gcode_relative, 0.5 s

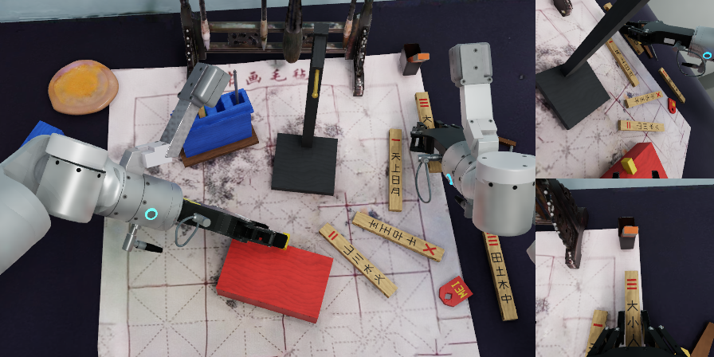R 578 -210 36, 70 0 -71, 0 -100 0, 17. L 420 37 72, -8 -78 -62, -55 -48 68, 39. Camera 164 52 808, 41 -3 -91, -6 -100 0

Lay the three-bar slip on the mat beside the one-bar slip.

T1 G91 G1 X0.5 Y-0.2 Z-15.1 A0.6 B-0.1 C0.5 S0.0
T2 G91 G1 X0.0 Y0.0 Z0.0 A0.0 B0.0 C0.0 S40.2
